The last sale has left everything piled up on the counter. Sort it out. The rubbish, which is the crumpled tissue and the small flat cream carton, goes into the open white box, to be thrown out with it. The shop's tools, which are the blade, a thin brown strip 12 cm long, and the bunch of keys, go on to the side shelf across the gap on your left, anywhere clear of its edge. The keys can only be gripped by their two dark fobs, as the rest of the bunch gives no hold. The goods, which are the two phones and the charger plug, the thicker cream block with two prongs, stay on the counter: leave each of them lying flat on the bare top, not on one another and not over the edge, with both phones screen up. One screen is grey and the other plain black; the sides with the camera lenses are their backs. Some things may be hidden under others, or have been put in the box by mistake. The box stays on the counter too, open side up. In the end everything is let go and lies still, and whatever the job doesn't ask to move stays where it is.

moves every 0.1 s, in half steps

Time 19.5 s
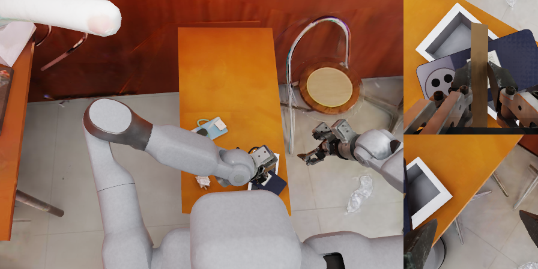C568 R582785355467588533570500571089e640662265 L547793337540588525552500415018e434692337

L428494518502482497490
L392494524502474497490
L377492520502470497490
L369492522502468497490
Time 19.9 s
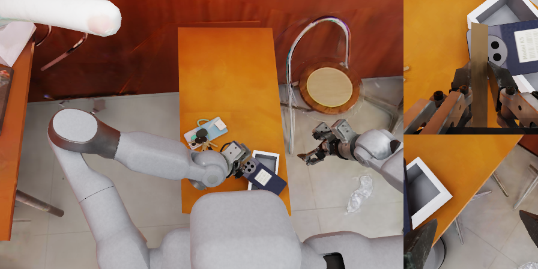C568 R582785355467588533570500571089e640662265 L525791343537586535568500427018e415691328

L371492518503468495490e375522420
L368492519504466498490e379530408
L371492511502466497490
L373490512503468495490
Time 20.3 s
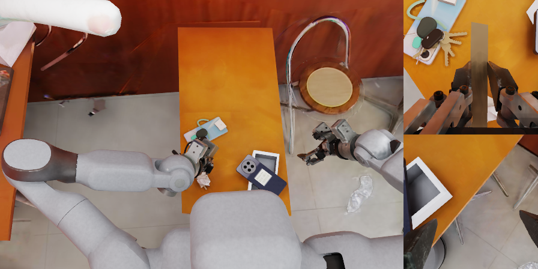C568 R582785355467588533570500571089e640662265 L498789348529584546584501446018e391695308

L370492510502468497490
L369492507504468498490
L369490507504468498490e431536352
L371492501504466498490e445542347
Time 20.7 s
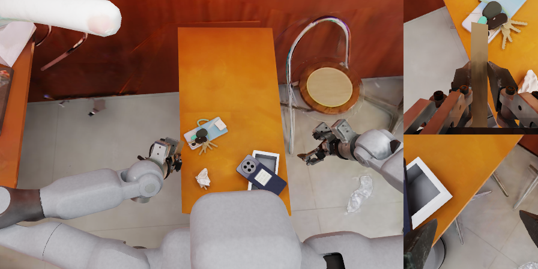C568 R582785355467588533570500571089e640662265 L471786351518582555595501468018e376700279

L371490501505466496490
L371492494504466498490
L369490494504466498490
L368490489506466499490
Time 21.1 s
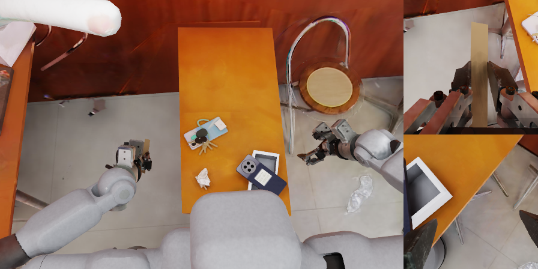C568 R582785355467588533570500571089e640662265 L443784350505579561600500492018e372707248

L365488489506466499490
L367488483506466499490
L361486484507464500490e531500392
L363490478506466502490e532482407
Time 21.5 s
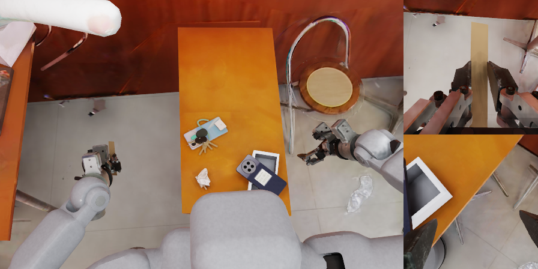C568 R582785355467588533570500571089e640662265 L416781347490576564599499516018e377711223

L359492473505466503490
L358492467503464502490
L360490466504466501490
L361490464506466502490e529464449
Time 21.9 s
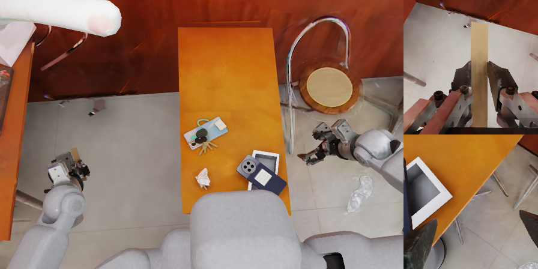C568 R582785355467588533570500571089e640662265 L388779341474574562592499540018e384710208

L358488462505464503490e524452463
L358492455502466504490
L355490455504466505490
L363492454503466502490e513474485
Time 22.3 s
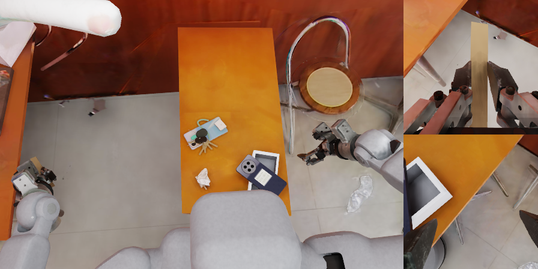C568 R582785355467588533570500571089e640662265 L360777333457571556579500561018e388704202

L369490456503468502490e506470495
L392492462502474504490
L414496468502480504490
L456498483499490502490
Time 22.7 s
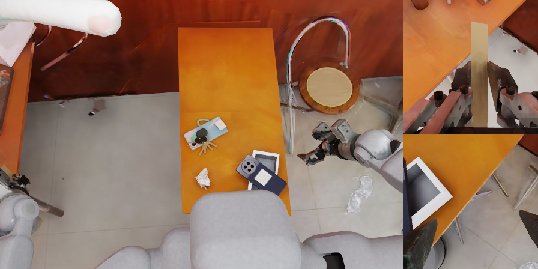C568 R582785355467588533570500571089e640662265 L341775326447569550568500573018e389701201

L483502493
hold
hold
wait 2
L480518510497510498490
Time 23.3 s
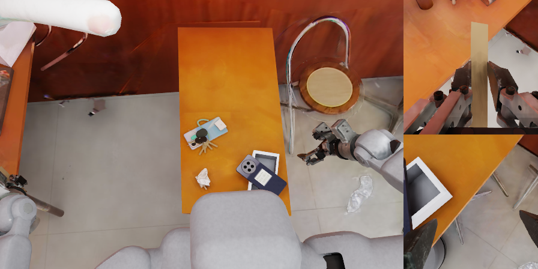C568 R582785355467588533570500571089e640662265 L340776327448569550569500572018e388701202

L462536522493520493490
L431558527487528491490
L414568534485534490490e455474576
L402576531483536490490e449474599
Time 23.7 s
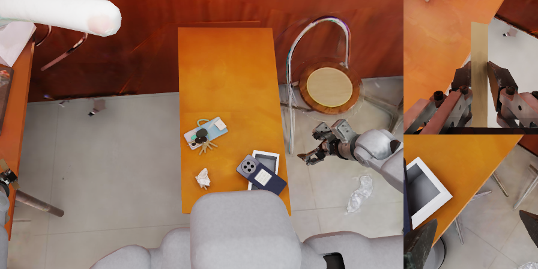C568 R582785355467588533570500571089e640662265 L330787335467577555585499552018e381699214

L397576527479536492490
L397580527480532493490
L399580531482532494490
L410578522482526497490
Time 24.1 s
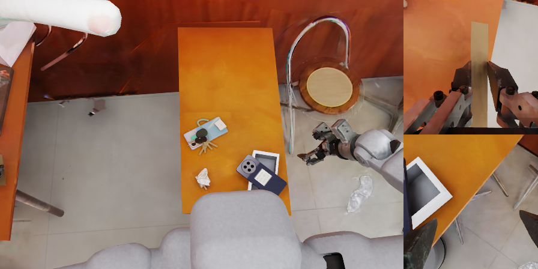C568 R582785355467588533570500571089e640662265 L314804344487585551597499526018e373703238

L421574515486520500490
L448558504492512501490
L464544492494502501490
L483528490
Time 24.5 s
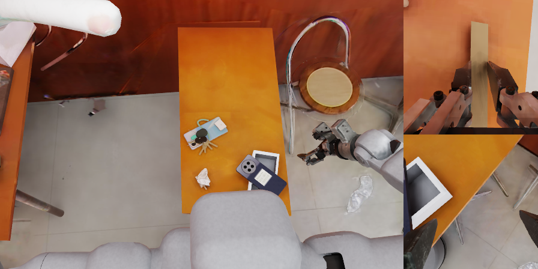C568 R582785355467588533570500571089e640662265 L305814346491588547598500518018e371710254

L493522495
L500512497500500500518
L501506496499500502518
L501502496499500502515
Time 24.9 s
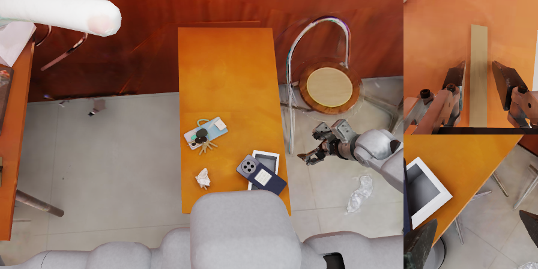C568 R582785355467588533570500571089e640662265 L305816346491588547598500518032e371711256

L501500496498500499505
L499500494
hold
hold
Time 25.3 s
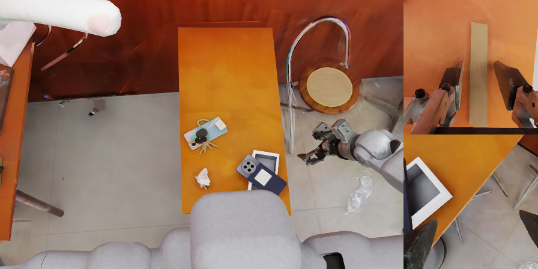C568 R582785355467588533570500571089e640662265 L305816345491588547598500518034e371710255

hold
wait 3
R471506482496498495500 L500470500
R442514461491496491500 L500438500
R400522433485490487500 L537416510508504489500
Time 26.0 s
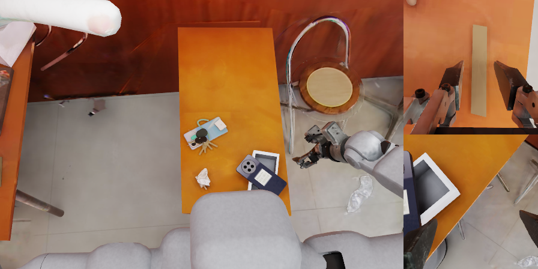C568 R576787350472591530570498571089e638662270 L306809344493589546598499518034e371709252

R385528420482488484500e461472602 L580418515512506477500
R378530420482486484500e427446632 L610438515511510468509
R393538419482486480500 L625452518510512465509
R416536435486486485500 L630466514511510464511
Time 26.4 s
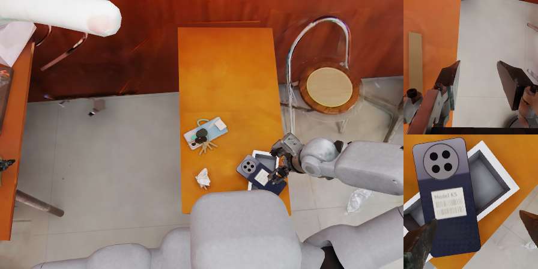C568 R555792337482597518567499575089e627655291 L328797347516584552596475511042e371705244

R439534451489488492500e409466597 L629472512511510464507
R471520475495494497500e427464554 L629480506508512464509
R497508488 L631482506510512463507
R502502494 L630484504510512463509
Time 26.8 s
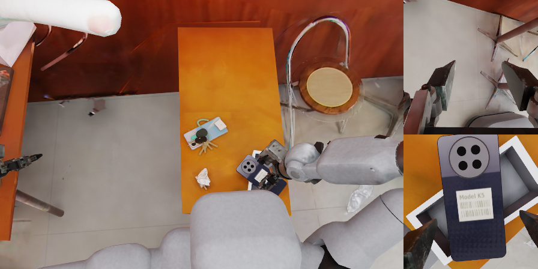C568 R550796332484598514564499577089e616651302 L355791349541571557586450501052e372704240

Re475482504 L629486502508512464506
Re469478505 L630486504508510464509e499486504
L631484503510510463507e500486510
L630486500507512463509
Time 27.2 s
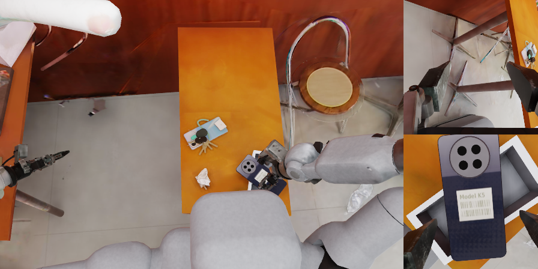C568 R550796332484598514563499577089e613648302 L381786351562553558570429491062e372702240

L632486501507512463506
Re475482504 L634484505510512463509
Re472482505 L634486502510512463506
L634486502508512461509
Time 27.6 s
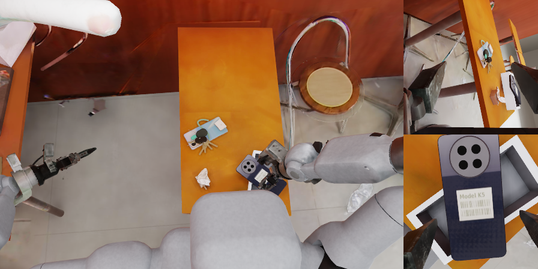C568 R550796332484598514563499577089e611647303 L407782352578530556547414480071e371705245

L634484502508514461506
L632484501510512463509
L631484503510512463507
Re483490503 L625486501507512463509
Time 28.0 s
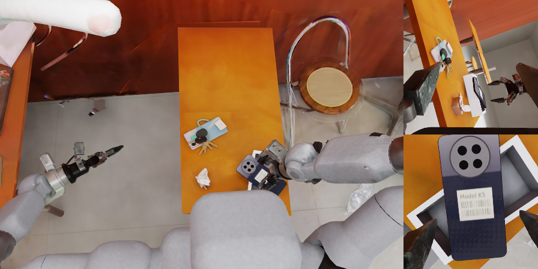C568 R549796332484598514564500577089e610646303 L434778354586503550520407471081e371711254

Re483490503 L616484502507510466506
L589490500506508475506
L567492499504506481500e506544522
L532496501503502490500e504528505
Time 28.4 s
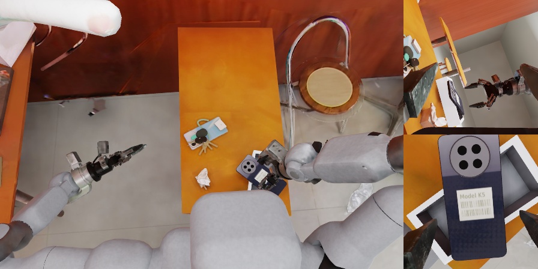C568 R550796332484598514564499577089e609645303 L450775354588486546503406466087e372719261

L512500501
hold
hold
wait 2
R496526499500502500500
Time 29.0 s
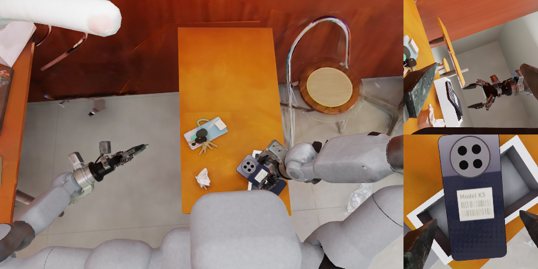C568 R549796332484598514564499577089e608646304 L451775354588486545502406466087e372721261

R493550500500504500500
R498554496
R500546497
R500532500
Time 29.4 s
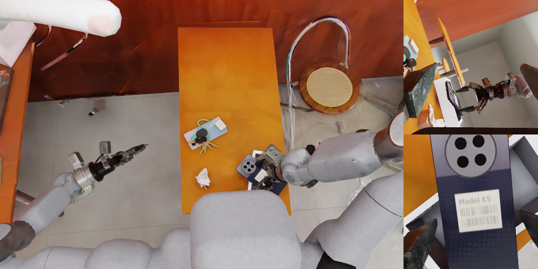C568 R549805332484598514565500576089e606652313 L451775354588485545502406466087e372721261

R500522500
R500510503500500500460
R500504503500500500460
R500500503500500500460
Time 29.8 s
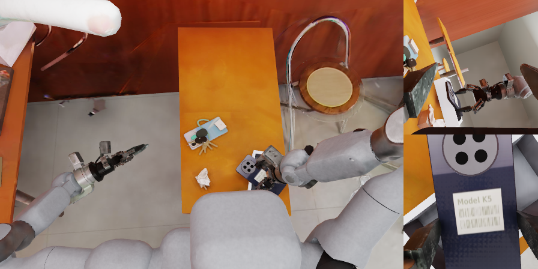C568 R549807332484598514565500576078e606654315 L451775354588485545502406466087e372721261

R500500503500500500460
R500500503500500500460
R500500503500500500460
R500478503
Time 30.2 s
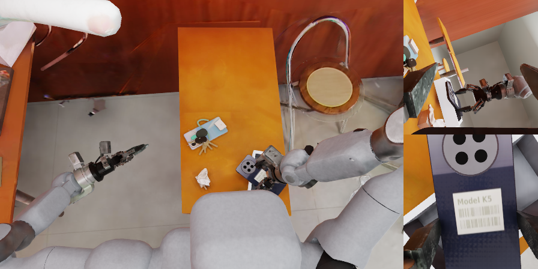C568 R549807332484598513565500576078e606653314 L451775354588485545502406466087e372721261

R500454503
R498446506
R498452506
R500472503e514488473
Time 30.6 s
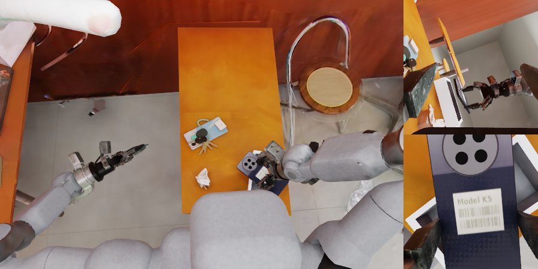C568 R549798332484598513565500576078e607647306 L451775354588485545502406466087e372721261

R499490502e513500489
hold
hold
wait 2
R488486506496502512490
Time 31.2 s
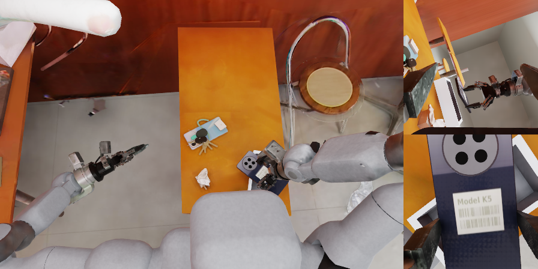C568 R548797332482598513565502576078e610648304 L451775354588485545502406466087e372721261

R475472511493506524490
R463464530492512539490
R454466536488514548490
R453468538487516552490
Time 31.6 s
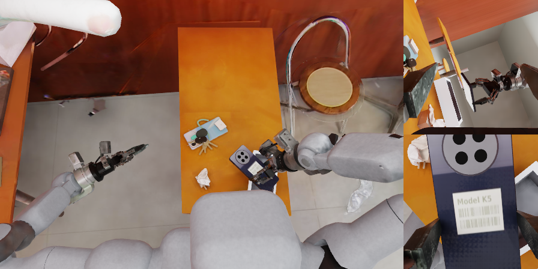C568 R539790335456589506565527571078e622654298 L451775354588485545502406466087e372721261

R452470539487516552490
R453474535484516553490
R454474533484516553490
R454474533484516553490
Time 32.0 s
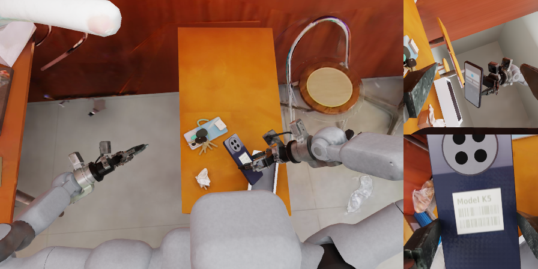C568 R528783341425566504555558560078e633668297 L451775354588485545502406466087e372721261

R451474531484514553490
R451476531484514553490 L529492504
R452476529483514552490 L560484509
R453478528484512550490 L598470511
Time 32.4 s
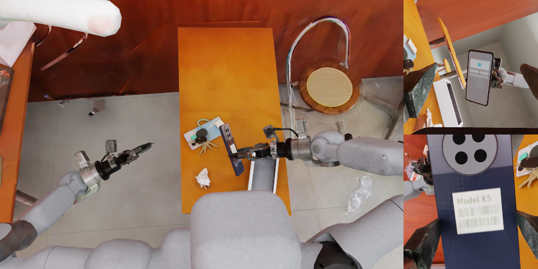C568 R517776347406534507533582547078e635683304 L458774356588487546503406466087e372721262

R451478527486512551490 L620466515
R454482523485512548490 L632466511
R457486519485510546490 L633468509
R463488513488506533490 L623476507e514546525
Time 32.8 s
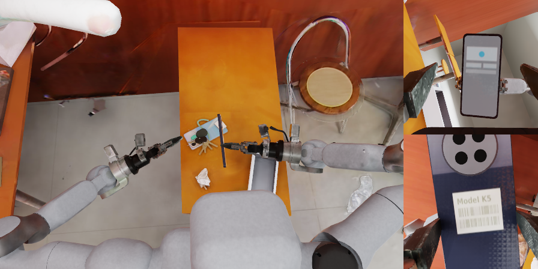C568 R508771353401502513507593537078e631697314 L484770359588486546503406466087e374726267

R470492511491504526490 L615480504e517552524
R485494507497502515490 L586490500
R494502501 L566494498
L532498501
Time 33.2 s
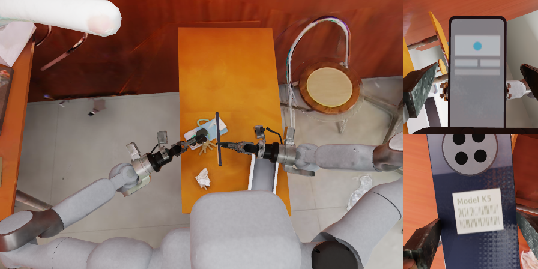C568 R506771354401494515499594534078e629703317 L500768360588485546502406466087e377734272

R497494500 L511498498
R498494499
R500496500
R500496500
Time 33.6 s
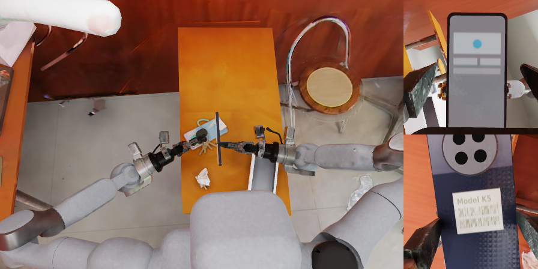C568 R506771354401494515499594534078e629703317 L501768360588485545502406466087e377735272

hold
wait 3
L520500502
L542500503
L547494499
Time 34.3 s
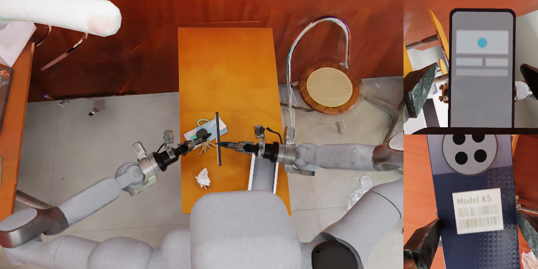C568 R505770354401493515499594534078e629703317 L505768361588486546503406466087e379737274

L536496498
L524498500
L518498498
L511498498500502500460
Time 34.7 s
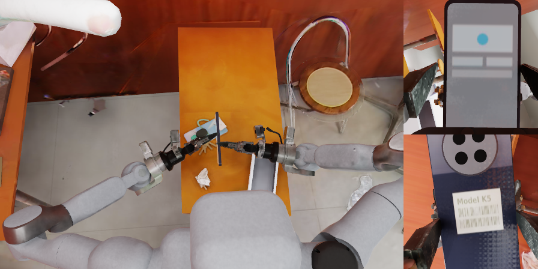C568 R506770354401494515499594534078e629703317 L509768361588486545502406466083e380739276

L505498496500502500460
L504500498499500502460
L502502497497500500460
L502502497498500499460
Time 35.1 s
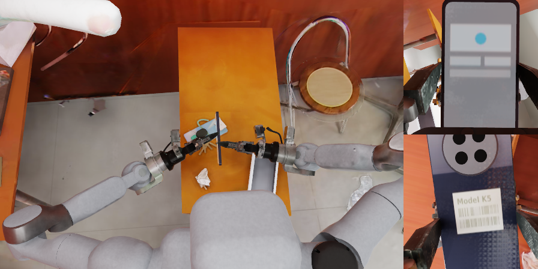C568 R506770354401493515499594534078e629703317 L510768361588486545503406466078e380739276

L502502497
hold
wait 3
R498500499500500500514
R498500499500500500511
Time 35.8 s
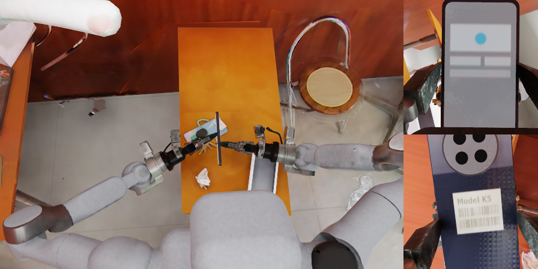C568 R505770354401493515499594534081e629703317 L510768361588486545502406467078e380739276

R500500500500500500509
L498496503
L498494503
L498494503
L498494503
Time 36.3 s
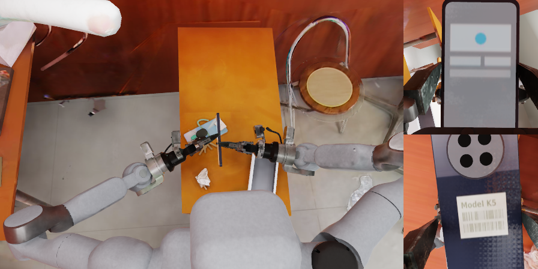C568 R505770354401493514499594534087e629703317 L510768360588486545502406467078e380739276

R538502502 L498496503
R571502504
R614504513 L490506500502502514490
R636502513 L481516499503504524490
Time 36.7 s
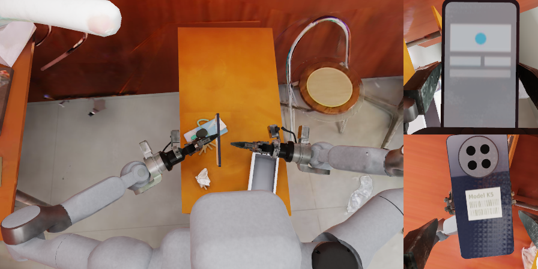C568 R521770353401493513497594534087e635701310 L509770360589491544508406466078e379737276

R640506517 L497520500505506538490
R633504517 L520530500506508551490
R604504513 L531522498506510553490
R578504511e523510457 L531522498506510553490
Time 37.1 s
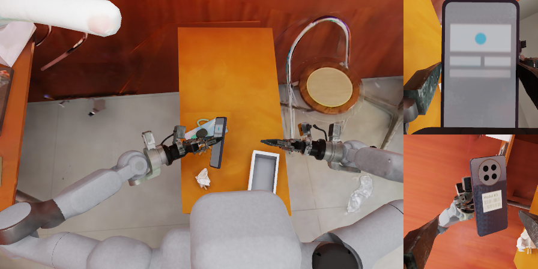C568 R544770355401493514498594534087e641700300 L511778361588524540540416463078e378731278

R540502506e518514468 L531520498507512552490
R515500506 L534520497507512552490
L533520499509510553490e529512565
L534520497508512555490e542514582
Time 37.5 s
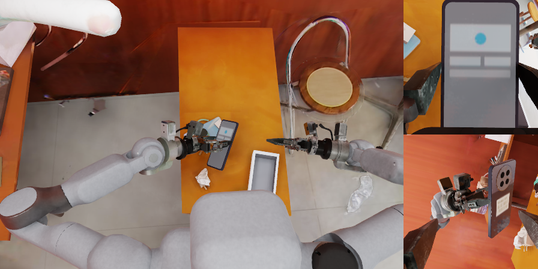C568 R548770356401493514499594534087e643701297 L516785361574557536567441456078e383730290

L536520498507512552490
Re508512486 L534522500509512553490
Re509512484 L531528498506510553490
L533530499506510553490e601456627
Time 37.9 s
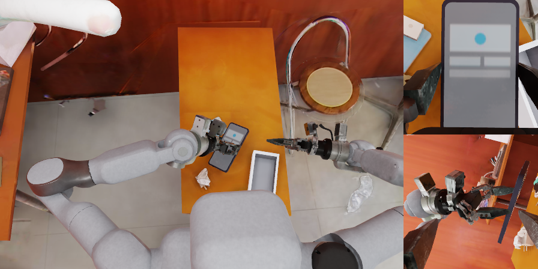C568 R548770356401493515499594534087e644702295 L522791360549580534581472449078e397730312

L528544505506510556490e616444623
L523560506508510557490
L511588505504506535490
L503610502501502513490e542514520
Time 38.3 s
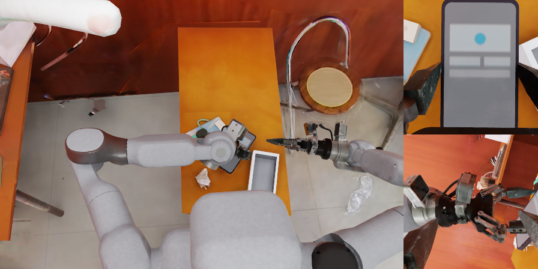C568 R548770356401493515499594534087e644703295 L526804361526590536582499443078e417725329

Re508512486 L491600499498498506490e519506508
Re508512486 L493568495
L498536503
L498528499
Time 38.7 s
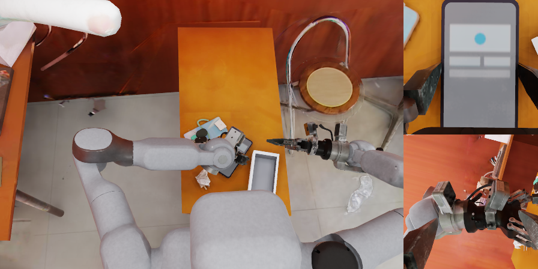C568 R548770356401493515499594534087e644704294 L526816361524590536583500444078e420727330

L498516499499500502514e507484507
L498508499499500502511e506480509
L498500503502502501509
L498506499
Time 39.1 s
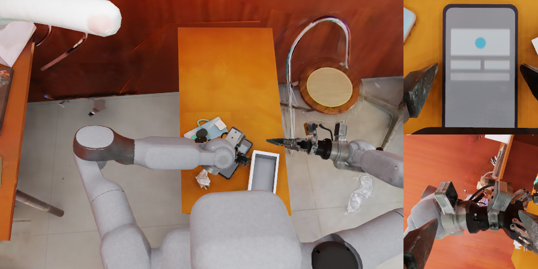C568 R548770356401493515499594534087e645704293 L526817361524590536582500443087e420725331

L497506498
L497504498
L496504499
L497502500
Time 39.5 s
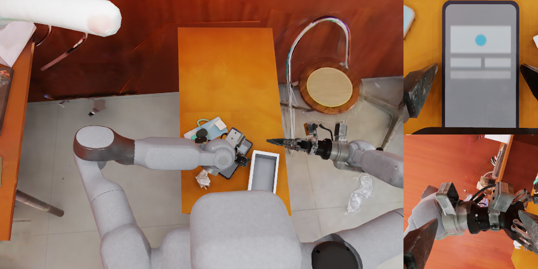C568 R548770356401493515499594534087e645704293 L526817361524590536582501443087e420725331

hold
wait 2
L499470502
L499442502
L476414517501506498500
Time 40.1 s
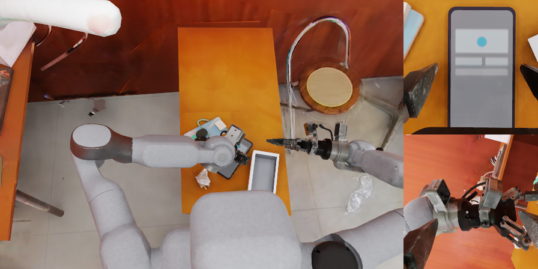C568 R548770356401493515499594534087e645704293 L524811361524591534582500442087e418720330

L450408528501514498500e442406478
L417436547503520500489e420410457
L397468551502526501489
L390500547499522502486
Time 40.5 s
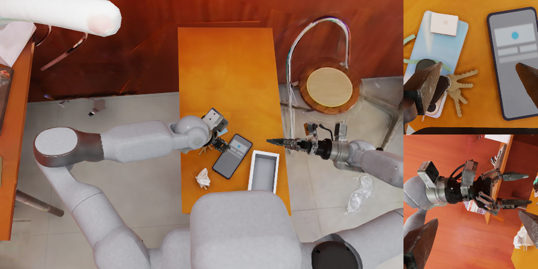C568 R548770356401493515499594534087e645704293 L508800369531590530571500429077e403706322

L402506548500518500491
L427518534500514503492e480444476
L447526526500506503500e496462492
L476518510
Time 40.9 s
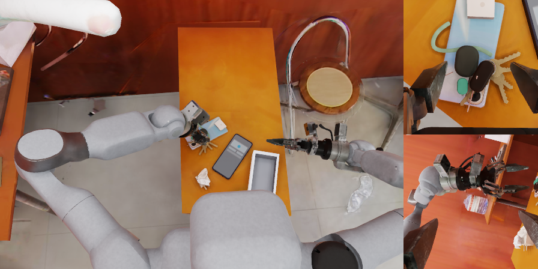C568 R548770356401493515499594534087e645704293 L495804375533590527564500423068e398697317

L492506504
hold
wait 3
L502526501
L499552502
